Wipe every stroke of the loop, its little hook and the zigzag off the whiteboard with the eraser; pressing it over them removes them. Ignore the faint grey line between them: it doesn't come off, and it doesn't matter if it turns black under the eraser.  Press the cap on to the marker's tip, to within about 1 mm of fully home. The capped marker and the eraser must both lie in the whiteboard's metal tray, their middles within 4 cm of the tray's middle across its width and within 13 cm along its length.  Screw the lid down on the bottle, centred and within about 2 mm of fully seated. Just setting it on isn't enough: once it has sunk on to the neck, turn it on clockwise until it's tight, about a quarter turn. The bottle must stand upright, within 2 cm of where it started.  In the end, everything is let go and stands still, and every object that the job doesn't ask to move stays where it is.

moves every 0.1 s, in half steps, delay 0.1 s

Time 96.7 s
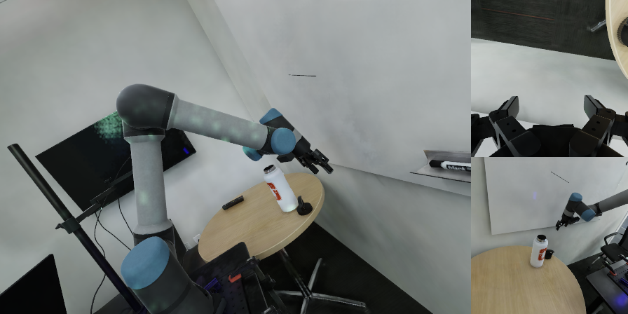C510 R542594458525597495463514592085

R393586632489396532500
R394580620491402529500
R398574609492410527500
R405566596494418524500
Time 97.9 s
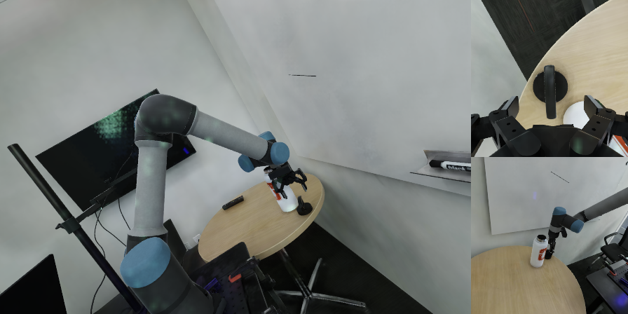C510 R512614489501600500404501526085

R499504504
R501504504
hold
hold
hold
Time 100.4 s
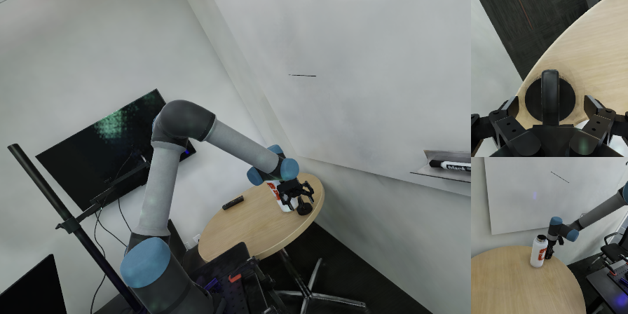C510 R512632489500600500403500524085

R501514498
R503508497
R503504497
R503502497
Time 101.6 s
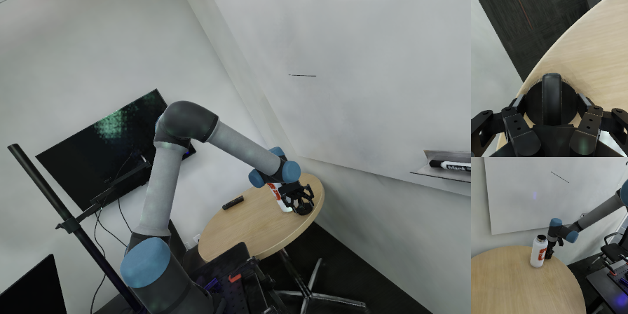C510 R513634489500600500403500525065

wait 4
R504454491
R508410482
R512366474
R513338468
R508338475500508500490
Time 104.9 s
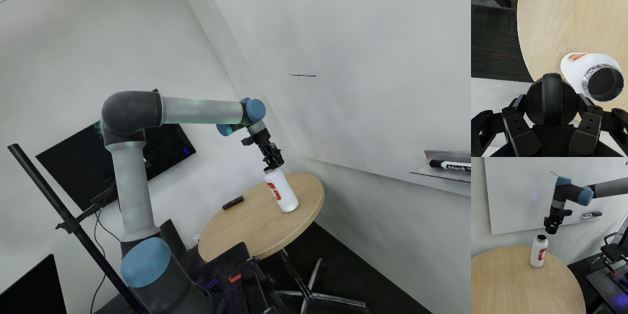C510 R510573495500600500472500596065

hold
hold
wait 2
R483506537500484502490
R448512610500456502490
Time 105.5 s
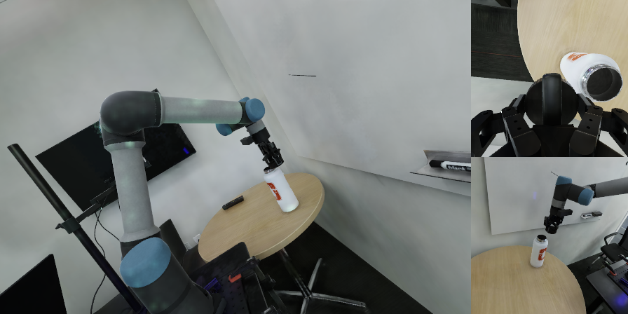C510 R510572495500600500471500596065

R428516646500442502490
R436514630500448500490
R451512593500464500490
R471508555500478500490
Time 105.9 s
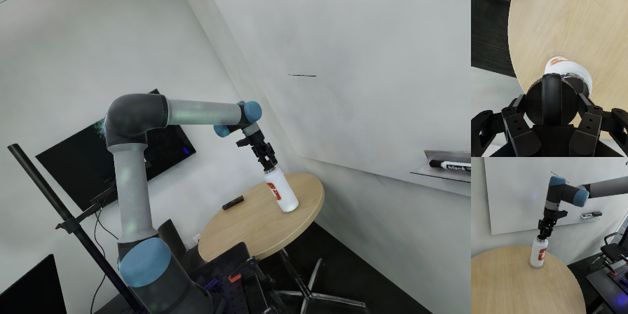C510 R503573509500600500454500589065

R485506529500490500490
R493506514
R498506507
R499504502
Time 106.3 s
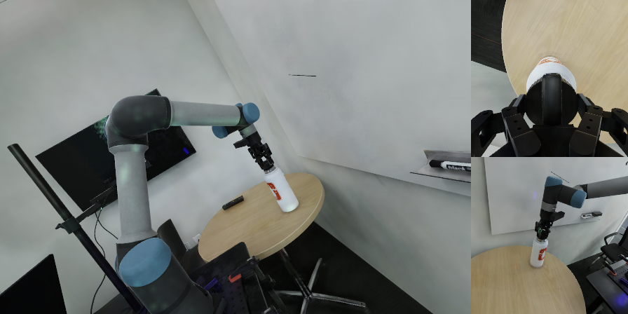C510 R501574514500600500448500585065

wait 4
R502502500
R502504500
R502504500
R502506500
R501506498
R501506498
R500506498
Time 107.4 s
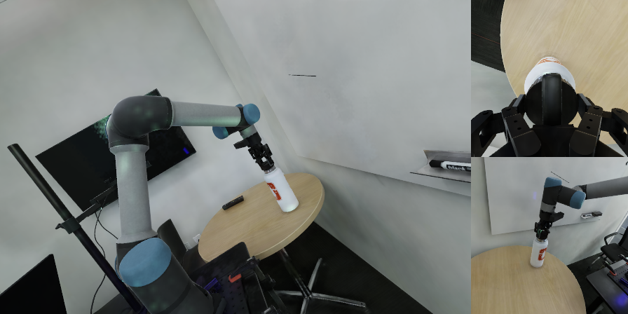C510 R501575514500600500448500585065

R500508498
R499510496
R499512496
R499510496
R500510498
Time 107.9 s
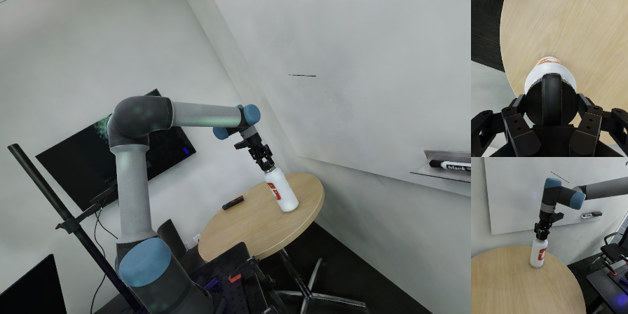C510 R501576514500600500448500585065

R500508498
R500508498
R500508498
R500508498
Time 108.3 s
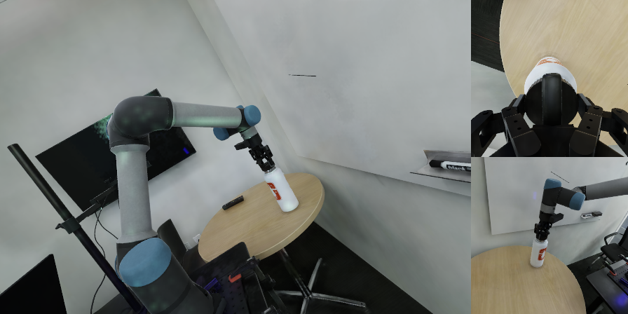C510 R501576514500600500448500585065

R500508498
R500508498
R500508498
R500506498
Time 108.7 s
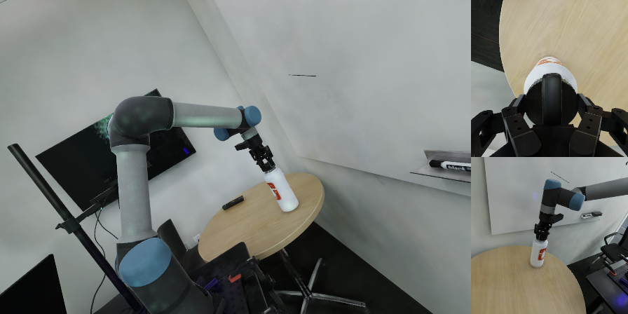C510 R501577514500600500448500585065

R500508498
R500508498
R500508498
R500508498
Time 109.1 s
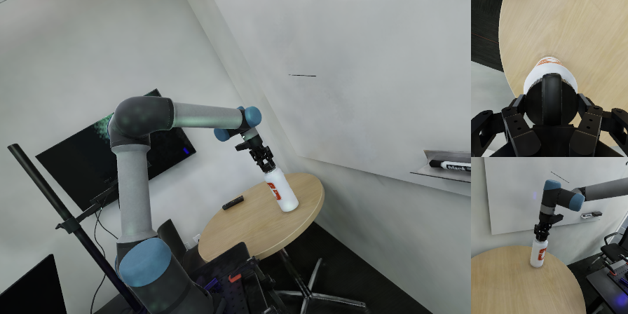C510 R501578514500600500448500585065

R500508498
R500506498
R500508498
R499508496
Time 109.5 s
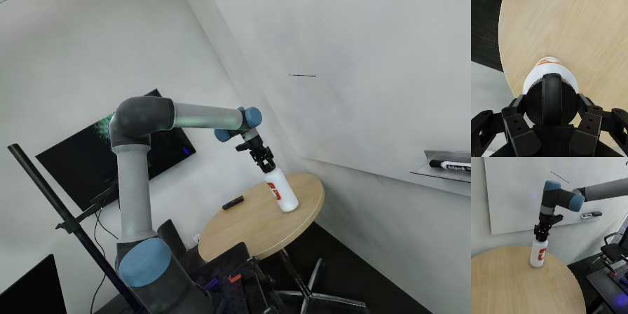C510 R501578514500600500448500585065

R499510496
R499510496
R500508498
R500508498
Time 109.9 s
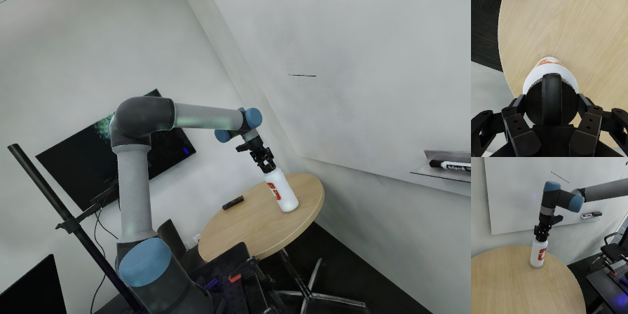C510 R501579514500600500448500585065

R500508498
R500508498
R500508498
R500508498
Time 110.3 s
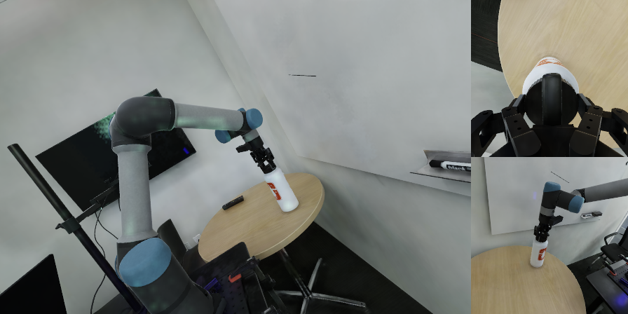C510 R501580514500600500448500585065

R500508498
R500508498
R500500500
hold
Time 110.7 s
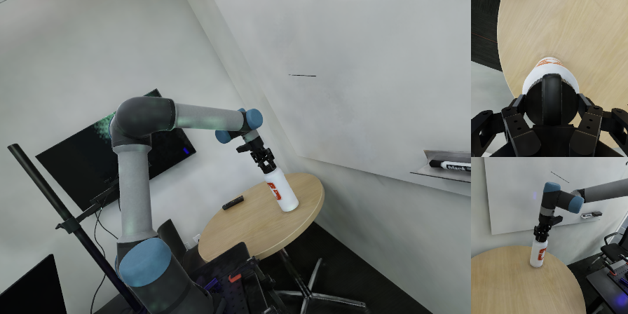C510 R501580514501600501448500585065

R500498500
hold
R500498500500508500490
R500500500500516500490
R500502500500550500490
R500502500500580500490
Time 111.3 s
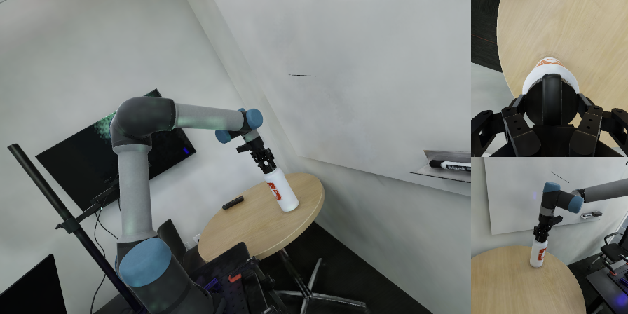C510 R501580514500600500451500587065

R500504500500608500490
R500504500502624500490
R500506498502634500490
R500506498500638502490
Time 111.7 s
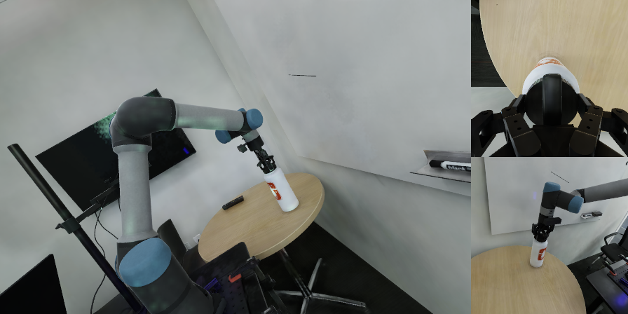C510 R501580514501600501488499599065

R498506499500640502490
R497506497500640502490
R497506497500640502490
R497506497500640502490
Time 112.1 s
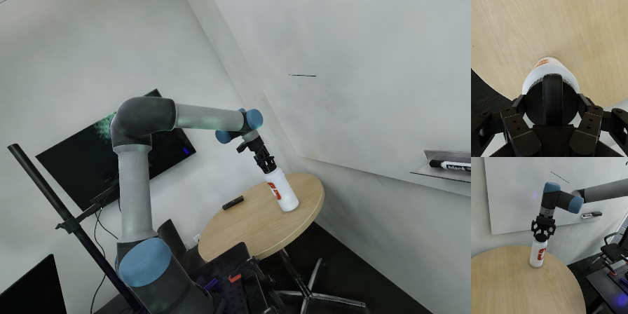C510 R501580515501600501545499589065

R497508497500640502490
R497508497500640502490
R497508497500608502490
R497508497500574502490
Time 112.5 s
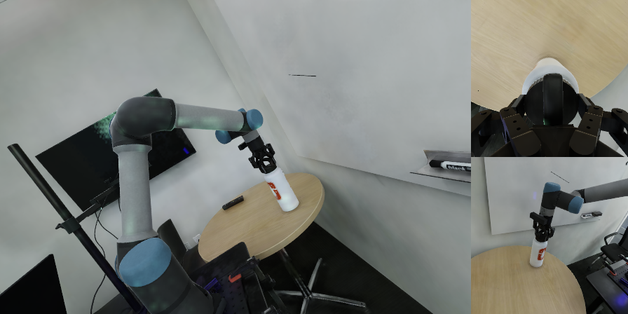C510 R501580515501600501587498549065

R497508497499542502490
R497508497499528502490
R500500500500500500490
R500500500500500500490
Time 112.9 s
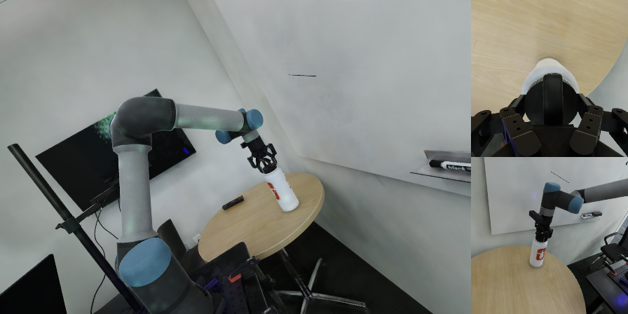C510 R501580515501600501596498529065

R500498500
R500496500
hold
hold
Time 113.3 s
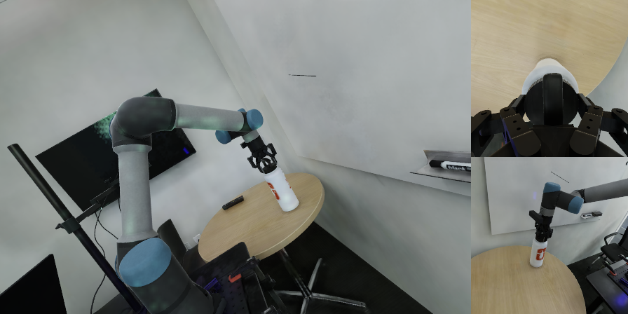C510 R501580515501600501595498530065

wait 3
R500498500500500500515
R500498500500500500515
R500498500500500500515
R500498500500500500515
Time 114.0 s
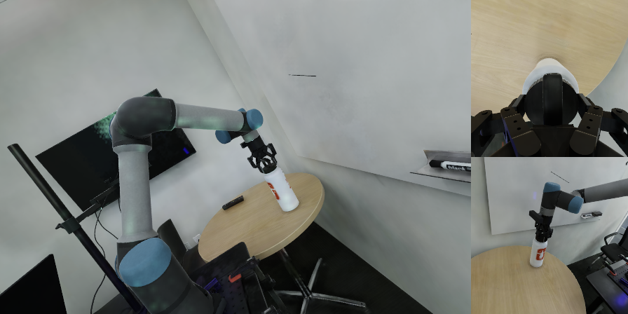C510 R501580515501600501595499530066

R500498500500500500513
hold
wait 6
R500460500
R500418500
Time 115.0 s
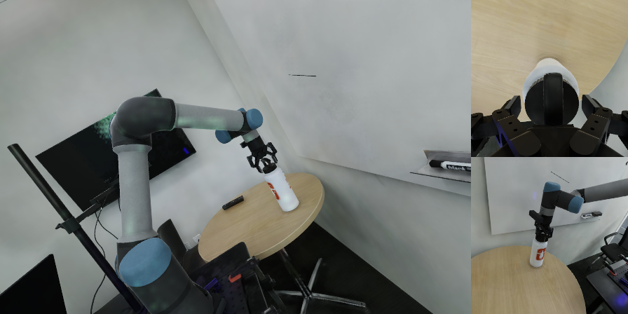C510 R501580515501600501595499530080

R500380500
R500354500
R500382500
R500416500
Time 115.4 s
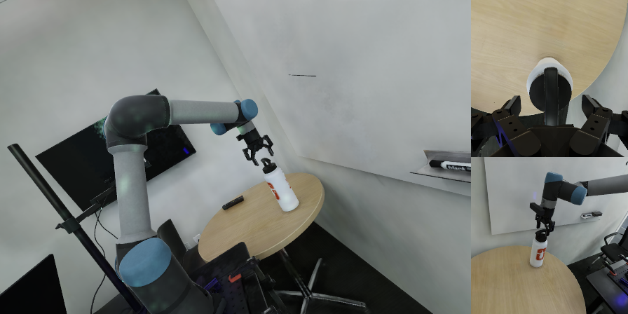C510 R502568515501600501595499530080

R500452498
R500476500
R500490500
R500496500
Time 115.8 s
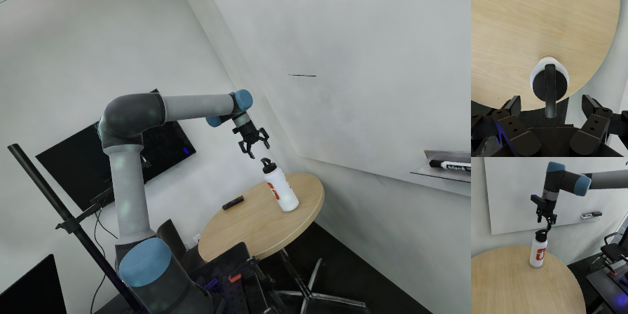C510 R501560515501600501595499530080

hold
hold
hold
hold
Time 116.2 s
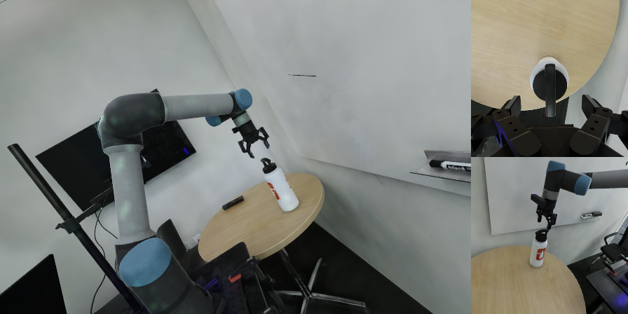C510 R501559515501600501595499530080

hold
hold
hold
hold
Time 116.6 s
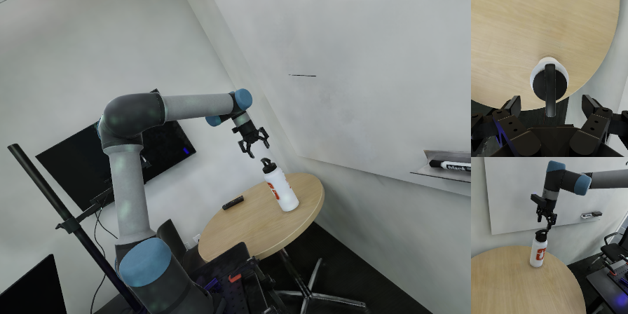C510 R501559515501600501595499530080

hold
hold
hold
hold
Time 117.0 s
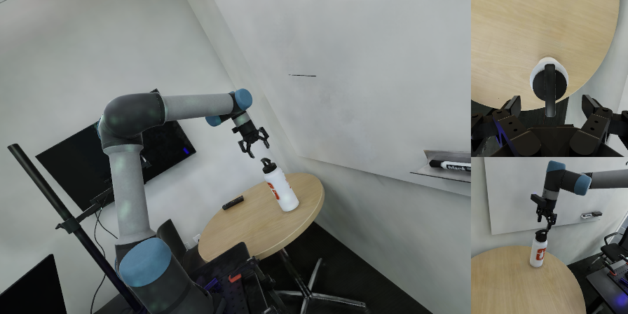C510 R502559515501600501595498530080

hold
hold
hold
hold
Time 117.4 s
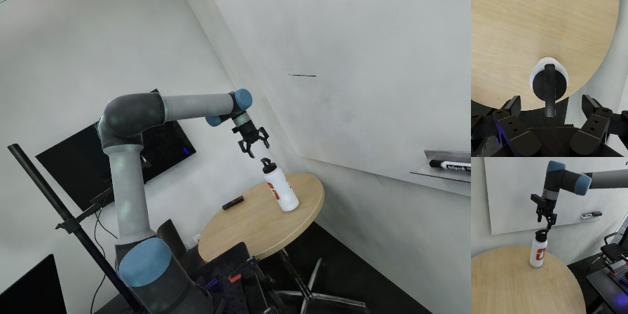C510 R502559515501600501595498530080

done
